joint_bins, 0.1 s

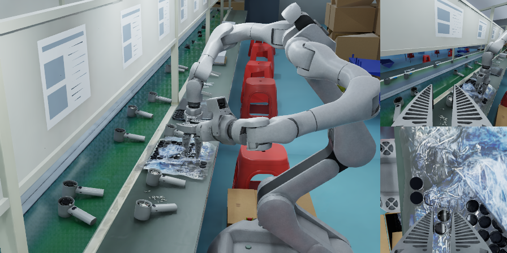R joints 40 -37 -117 -112 53 -62 21, 423 -126 19, 4 0 -100, 100 -2 4, 41. L joints 128 53 -65 -105 -67 -7 -63, 368 394 359, 68 -70 -22, -71 -70 0, 46. Camera 157 1777 865, 13 -93 -34, -99 -14 0

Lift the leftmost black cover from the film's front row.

128 128 128 127 128 128 127 77 128 128 128 128 128 128 128 97
